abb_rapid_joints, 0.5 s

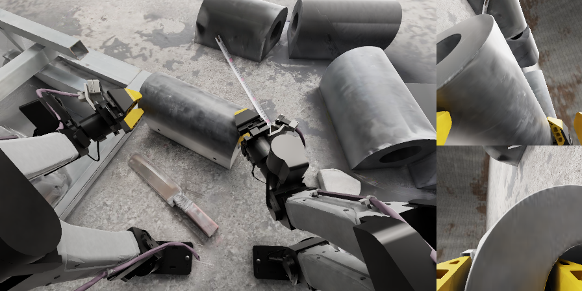R joints 19 83 10 62 -7 80, 328 -40 129, 88 44 -18, -10 -20 -97, 58. L joints 36 95 42 13 79 -28, 354 233 158, 70 -70 -13, -18 -36 92, 94. Camera 57 4 559, 42 3 -91, 4 -100 -2
T_ROB_R: MoveAbsJ [18.5,83.2,10.5,62.0,-7.5,80.3], vmax, fine, tool0;
T_ROB_R: g_MoveTo 57.7;
T_ROB_L: MoveAbsJ [36.1,95.0,41.7,12.8,78.5,-27.7], vmax, fine, tool0;
T_ROB_L: g_MoveTo 94.0;

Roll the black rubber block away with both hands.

T_ROB_R: MoveAbsJ [20.2,82.0,8.6,62.9,-4.8,80.3], vmax, fine, tool0;
T_ROB_R: g_MoveTo 46.9;
T_ROB_L: MoveAbsJ [34.6,95.4,39.7,14.8,77.8,-31.2], vmax, fine, tool0;
